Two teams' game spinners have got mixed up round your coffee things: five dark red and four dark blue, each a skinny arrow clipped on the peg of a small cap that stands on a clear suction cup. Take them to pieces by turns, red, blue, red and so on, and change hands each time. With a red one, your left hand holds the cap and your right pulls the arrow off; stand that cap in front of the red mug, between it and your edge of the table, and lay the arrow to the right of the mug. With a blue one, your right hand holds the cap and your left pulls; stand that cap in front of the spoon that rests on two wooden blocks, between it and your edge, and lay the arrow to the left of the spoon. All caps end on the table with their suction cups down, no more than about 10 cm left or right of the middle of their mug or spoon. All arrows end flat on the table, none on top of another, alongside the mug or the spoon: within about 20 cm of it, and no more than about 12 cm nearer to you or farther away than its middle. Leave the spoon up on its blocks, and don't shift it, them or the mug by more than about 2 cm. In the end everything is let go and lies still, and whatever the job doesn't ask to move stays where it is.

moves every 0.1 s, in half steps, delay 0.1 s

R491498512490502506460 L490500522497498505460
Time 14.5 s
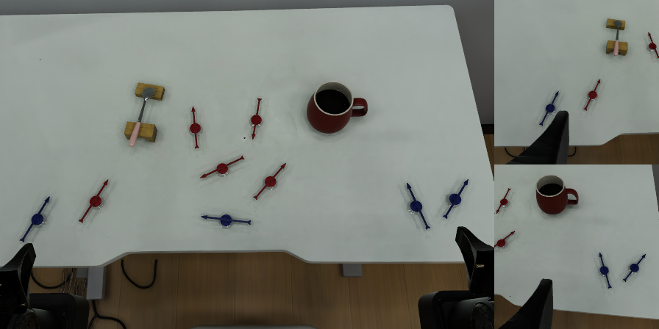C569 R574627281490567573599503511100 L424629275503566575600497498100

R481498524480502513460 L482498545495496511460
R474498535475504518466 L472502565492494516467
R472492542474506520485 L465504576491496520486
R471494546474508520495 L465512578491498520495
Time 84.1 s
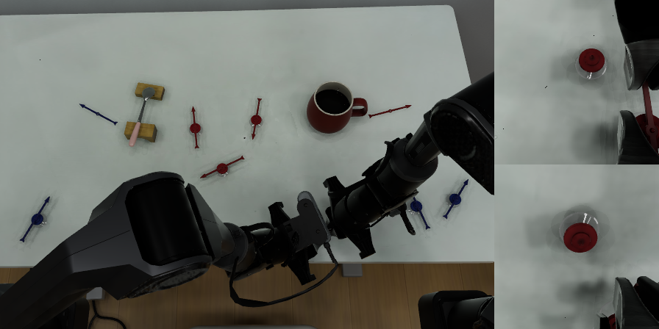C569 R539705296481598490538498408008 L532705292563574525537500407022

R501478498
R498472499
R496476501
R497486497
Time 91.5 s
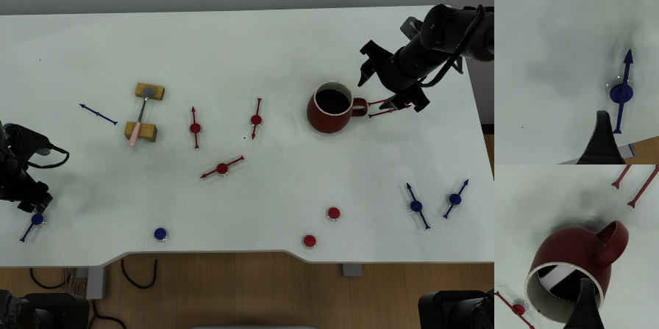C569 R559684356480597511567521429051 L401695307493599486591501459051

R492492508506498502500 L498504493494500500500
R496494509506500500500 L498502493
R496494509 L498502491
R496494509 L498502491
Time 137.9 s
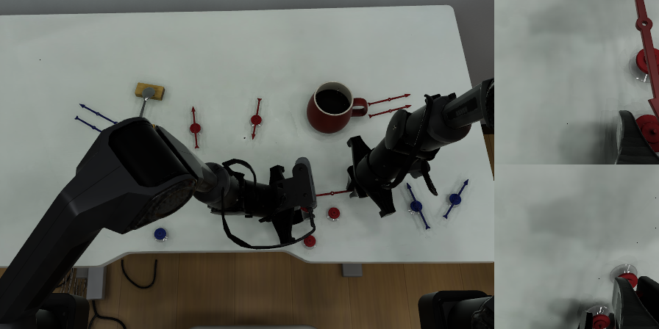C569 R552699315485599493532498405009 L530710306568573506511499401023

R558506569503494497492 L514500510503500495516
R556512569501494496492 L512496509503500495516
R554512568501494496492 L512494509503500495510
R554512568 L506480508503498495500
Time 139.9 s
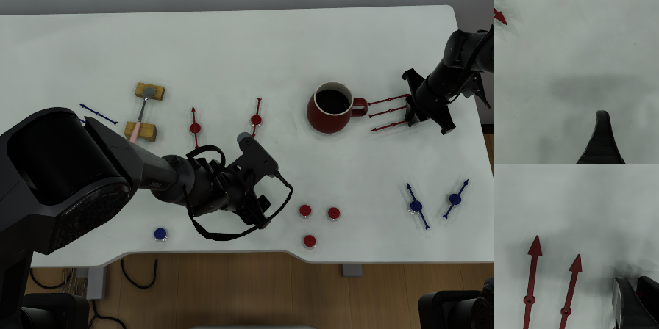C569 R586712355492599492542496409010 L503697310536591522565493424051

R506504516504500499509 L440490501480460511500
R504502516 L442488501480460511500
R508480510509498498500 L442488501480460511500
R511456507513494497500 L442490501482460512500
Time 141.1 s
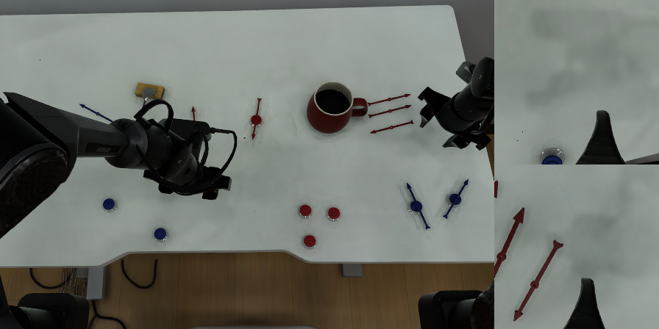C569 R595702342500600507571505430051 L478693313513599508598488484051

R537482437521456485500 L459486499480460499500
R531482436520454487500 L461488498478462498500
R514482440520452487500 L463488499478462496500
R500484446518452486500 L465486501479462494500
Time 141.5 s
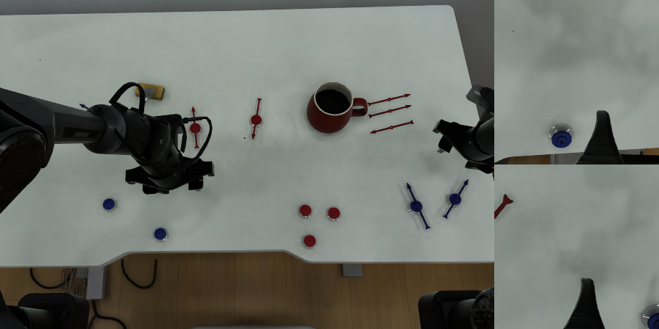C569 R600699330504599516586505450051 L470692313512599500599488508051

R483484454518450488500 L468484504481462493500
R474484456516450488500 L470484504481462493500
R468484456515454490500 L472484505481464493500
R464484455515450490500 L472484505481464493500
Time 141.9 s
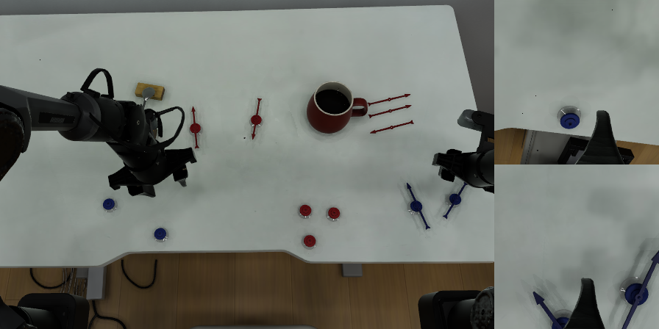C569 R597697320503597524597504475051 L464691314516598492594488532051

R461484452515450490500 L472484505482464491500
R460484454517452492500 L474484504482464489500
R473488470514466495500 L485486502487474493500
R477490477511470497500 L489488503489478493500
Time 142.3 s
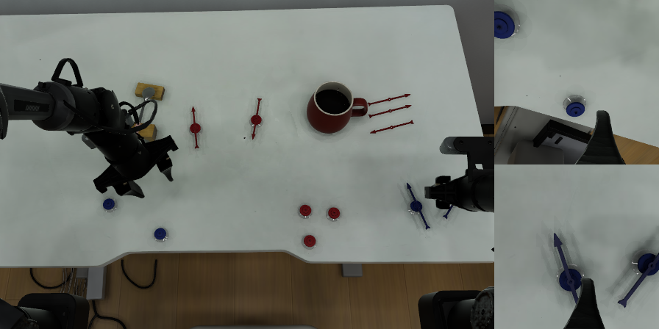C569 R590695310498595531600500504051 L458690314522596486584489553051

R477492479511472497500 L489488503489480493500
R477494479511472497500 L489488503489478493500
R479496484509476496500 L493490502491482494500
R486504490507482498500 L493490502491484494500
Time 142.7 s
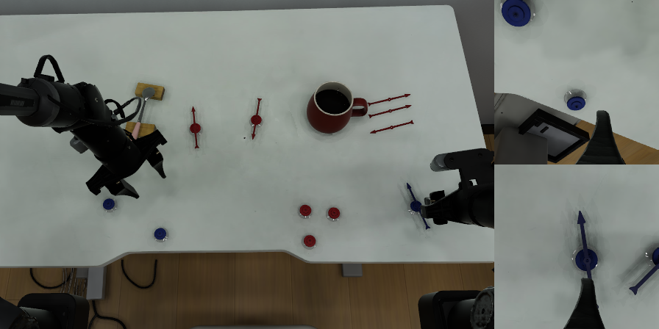C569 R587694307495594535599499516051 L456689314526595484578489561051

R487512494502486501500 L495490503491486494500
R488514497502488501500 L495490503493488494500
R488516497502488501500 L496492501493488494500
R490514499502488501500 L496494501493488494500
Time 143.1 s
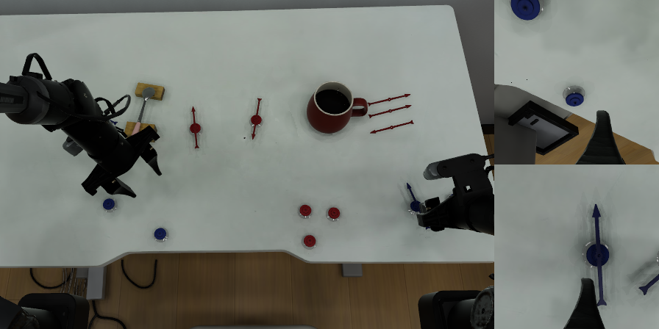C569 R585695306493593535597499524051 L454689315529594483573489567051

R490514499502488501500 L494494498491488494500
R492510500502492501500 L497494497493492494500
R497506503 L501494496495496497500
R499502504 L503496497
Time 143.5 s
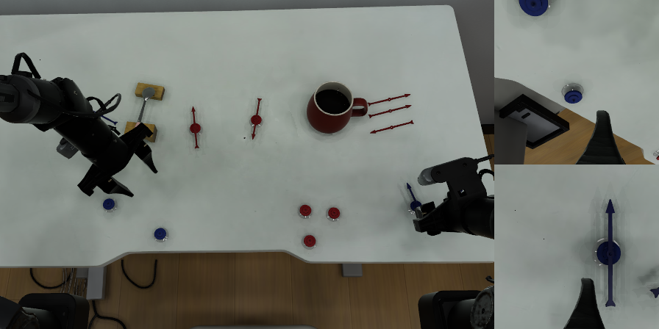C569 R584697305490593534596499529051 L453688315532593483569490572051

R501502504 L505496497
R501502504 L505496497
R501500504 L505496497
R501500504 L504498499
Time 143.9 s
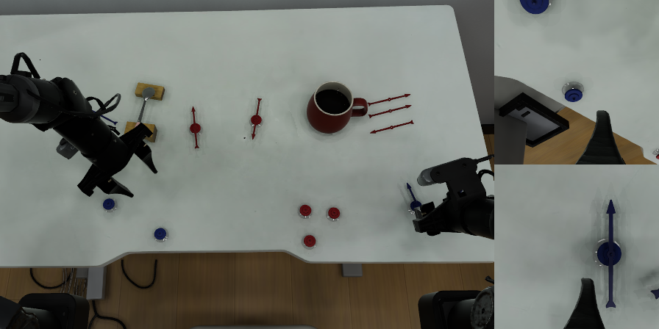C569 R584697305490593535596499529051 L453688315533593482569490572051

hold
hold
hold
hold
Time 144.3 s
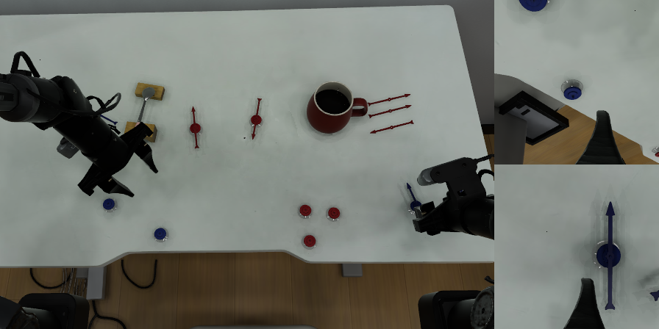C569 R584697305490593535596499529051 L453687315533593481568490572051

R496520507500500500490
R494542513500500500490
R494554521500500500495
R495554526
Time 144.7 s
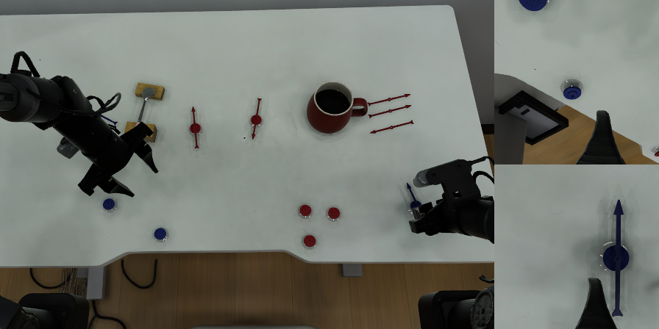C569 R583702306489593535595500530042 L453688315533593481568490572051

R498546524
R497538520
R498526514
R499520512
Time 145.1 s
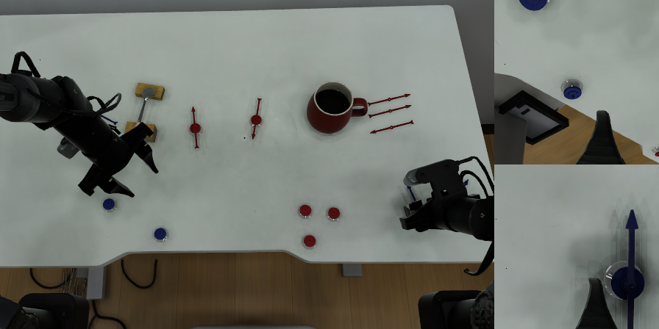C569 R582710309489593535595500530042 L453688315533593481568490572051

R500510508
R501504504
hold
hold
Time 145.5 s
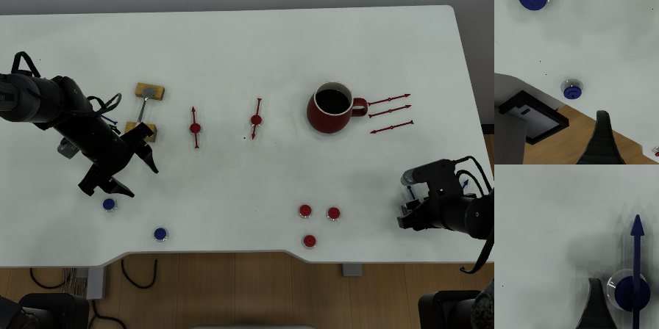C569 R582711310489593535595500530042 L454688315533593481568490572051

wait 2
R501502502500502500470
R501500502500502500470
R499500502500502500483
R500500500500500500489
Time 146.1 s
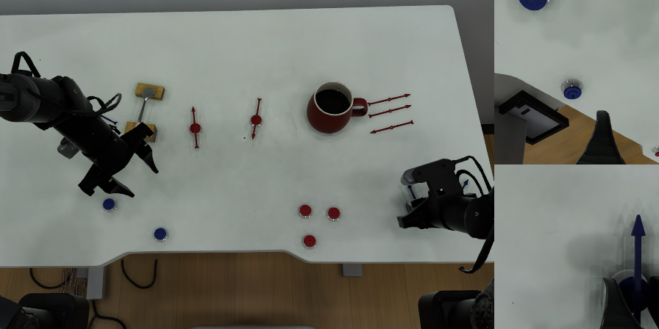C569 R582711310490593535595499530024 L454688315533593481568490572051

R489472501502496499489
R479444501505490497489
R478442496505490497490
R460458487499482498490
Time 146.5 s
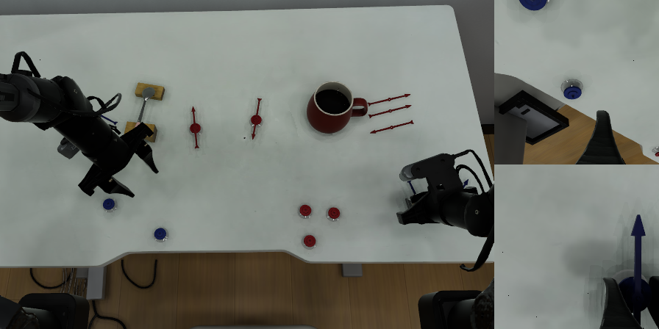C569 R580706312490592538594497533024 L454688315533593481568490572051

R441472487494476498490
R425484486490468497490
R419492485488464497490
R419498487491464496490
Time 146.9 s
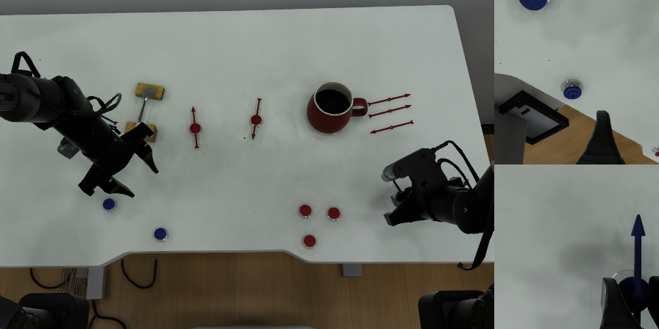C569 R570702311485592535588496548024 L454688315533593481568490572051

R419498495493464496490
R418498499497466497490
R418496499497468497490
R420496497497470495490
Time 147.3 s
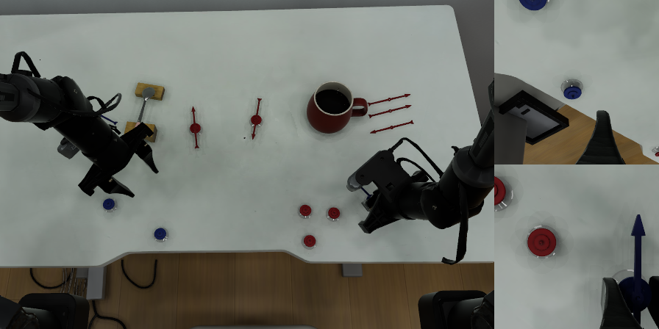C569 R556702310480594528575496566024 L454688315533593481568490572051

R419496499497474495490
R417496501499476496490
R419496501499478498490
R419496501499480498490
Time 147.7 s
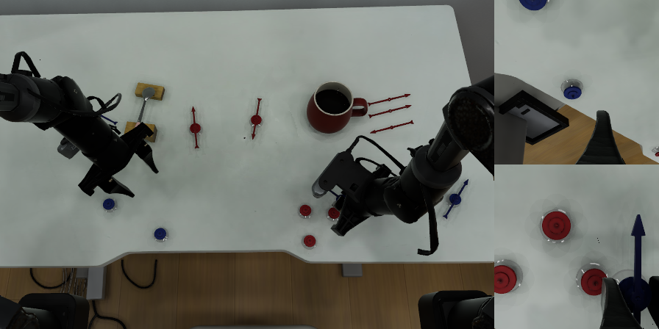C569 R540702310477594524561495579024 L454688315533592481568490572051

R419496499499482498490
R420496497499482498490
R420498497499484498490
R420500497499488498490
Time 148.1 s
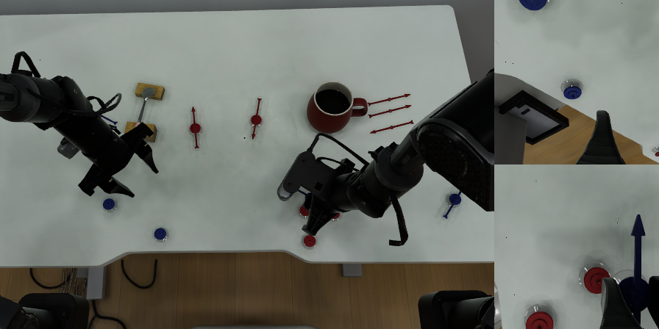C569 R525701311474594522551494586024 L454688315533592481568490572051

R422502496497490497490
R422500496497492497490
R422500496496492499490
R422500496496492499490
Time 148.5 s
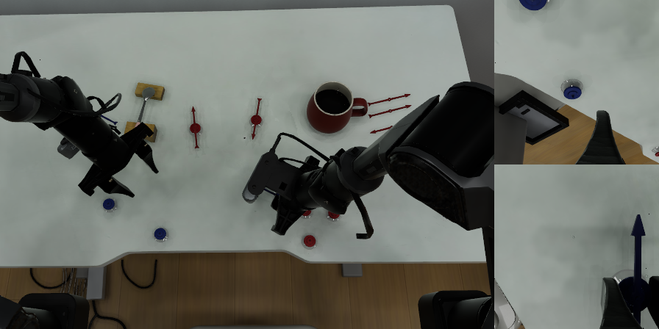C569 R513701311473594521546494589024 L454688315533592481568490572051

R422500498 L494498500496494499500
R422500498499494498490 L489498501491488496500
R422500498 L485496500487482494500
R422500498498496499490 L484496500487480494500
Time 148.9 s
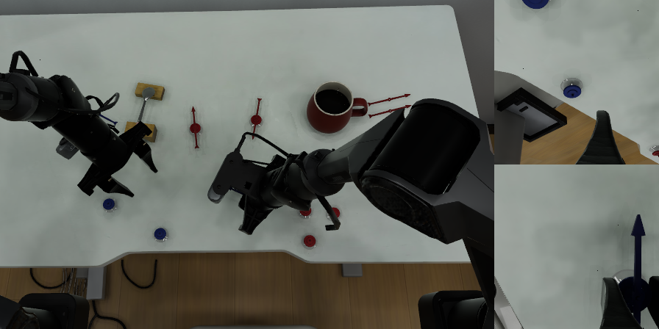C569 R498701311471594519543495590024 L453687315535592480566491575051

R422498498 L484498498485480494500
R422498498 L486498498485482494500
R422498498498498499490 L488500499486482492500
R422498498 L488500499486480492500
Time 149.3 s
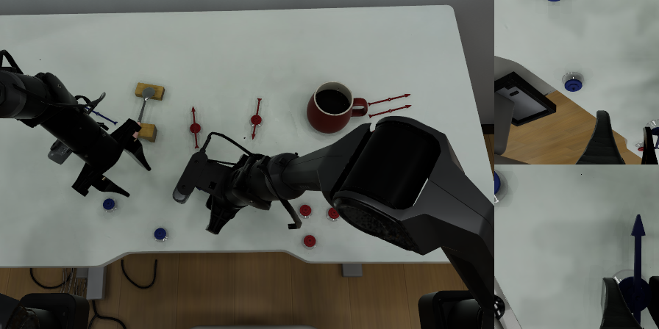C569 R484701311470594519542495591024 L450687315540589478558495582051

R421496500498500501490 L490502499486480492500
R426496499497502503490 L492502500488482491500
R451498499 L494502498491488494500
R457498499 L497506497493490494500
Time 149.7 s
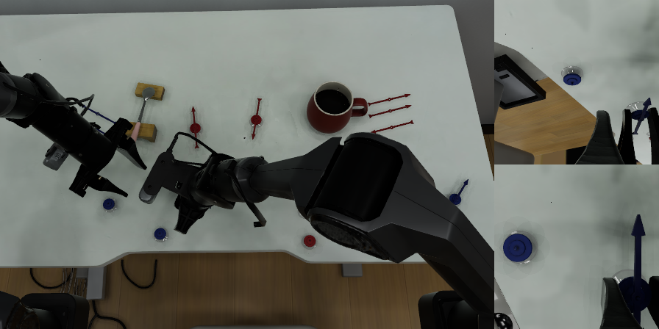C569 R470701312468593518541496591024 L449688315545586476549499587051

R459500499498504499490 L499508498495494497500
R459498499 L498510499497494497500
R467498500498502501490 L498508499497496497500
R477504500 L496508499
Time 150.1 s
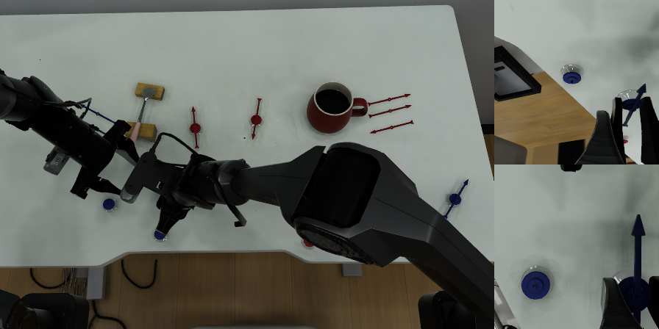C569 R463702312467593518542498591024 L449689315548584475545501589051

R483508502499500498490 L496508499
R485510500 L498508499
R486508498499502498490 L498508501
R486506498 L498510501
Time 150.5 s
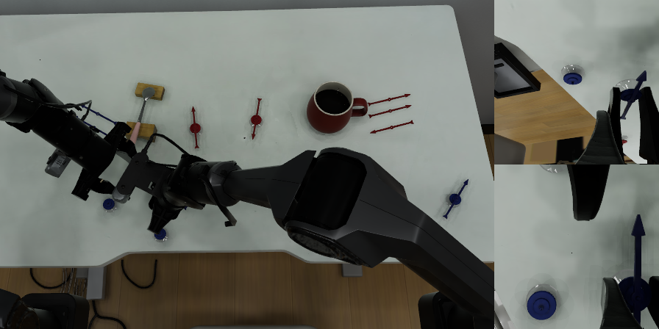C569 R460704312467593517543498590024 L449691315549584474544502590051

R488506499 L497510503
R487506501498502499490 L497510503
R494502500 L495506503
L495504503
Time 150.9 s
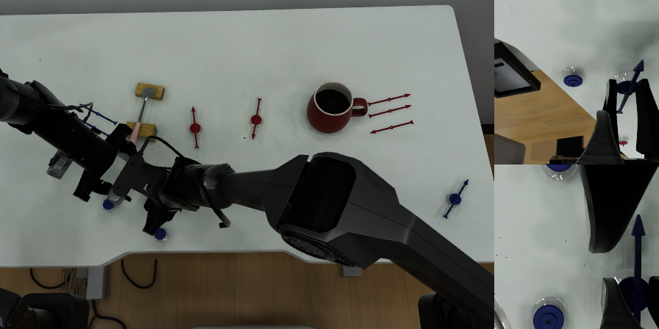C569 R458706312467593517543499590024 L449692314549583474544502590051

L495502503
R500496500 L495502503
R500496500 L495502503
R500496500 L497502503
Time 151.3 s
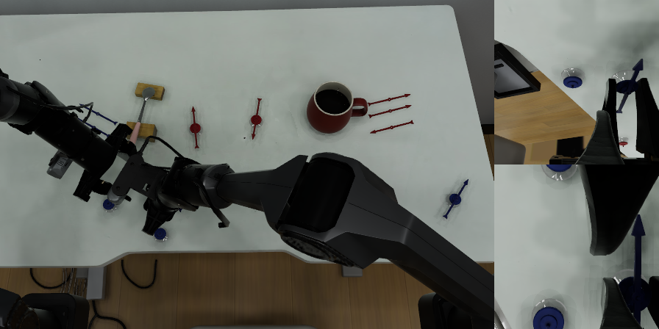C569 R457706312467593517544499590024 L449692315549583475544501590051

hold
hold
hold
hold
